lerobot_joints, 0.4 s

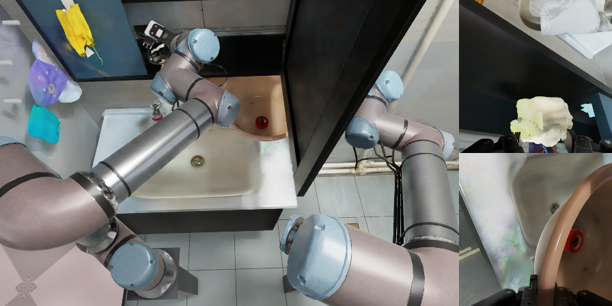R joints 64 -107 126 -114 -53 -2, 458 -203 249, 34 50 -80, 25 77 59, 16. L joints 51 -89 102 -120 -37 -67, 631 244 386, 64 51 -57, -62 79 1, 50. Camera -98 32 1008, 48 1 -88, -2 -100 -2
{"right_j1.pos": 64.1, "right_j2.pos": -107.5, "right_j3.pos": 125.9, "right_j4.pos": -114.1, "right_j5.pos": -53.2, "right_j6.pos": -2.3, "right_grip.pos": 18, "left_j1.pos": 51.4, "left_j2.pos": -89.4, "left_j3.pos": 102.0, "left_j4.pos": -120.0, "left_j5.pos": -37.5, "left_j6.pos": -67.3, "left_grip.pos": 57}

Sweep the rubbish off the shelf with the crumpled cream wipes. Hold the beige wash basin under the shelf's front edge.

{"right_j1.pos": 64.1, "right_j2.pos": -107.5, "right_j3.pos": 125.9, "right_j4.pos": -114.1, "right_j5.pos": -53.2, "right_j6.pos": -2.3, "right_grip.pos": 0, "left_j1.pos": 51.9, "left_j2.pos": -84.5, "left_j3.pos": 94.5, "left_j4.pos": -99.8, "left_j5.pos": -31.9, "left_j6.pos": -89.3, "left_grip.pos": 12}
